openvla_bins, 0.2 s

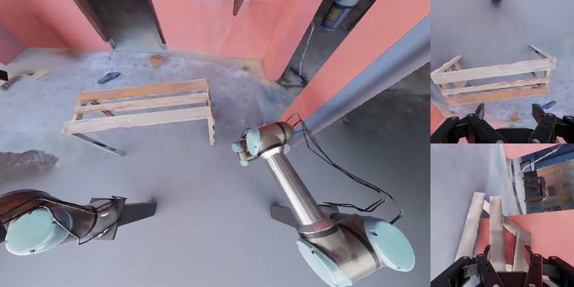R 416 -48 1058, 85 -24 47, 34 -42 -84, 64. L -573 -170 306, 2 -10 99, -100 -1 2, 88. Camera 1069, -1 -40 -92

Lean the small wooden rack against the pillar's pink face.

121 131 118 129 133 141 187 128 128 128 128 128 128 255
